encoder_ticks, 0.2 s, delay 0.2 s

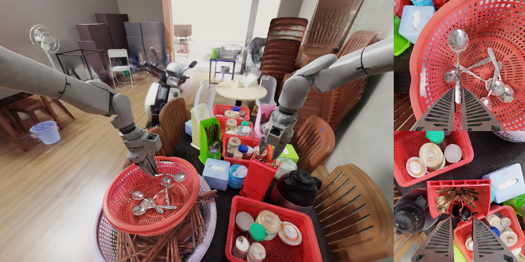R joints 75 -39 -152 -88 11 19 49, 566 -285 250, 12 -3 -99, 60 80 5, 44. L joints -68 43 150 -95 -46 8 -45, 506 215 188, -1 -23 -97, -98 18 -3, 13. Base. Camera 53 25 746, 81 1 -58, 1 -100 1
2898,1605,321,1044,2175,2269,2604,44,1274,2542,3755,968,1527,2139,1537,13,0,0,2048

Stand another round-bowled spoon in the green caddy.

2964,1585,301,949,2151,2196,2598,46,1238,2549,3757,952,1522,2147,1514,0,0,0,2048
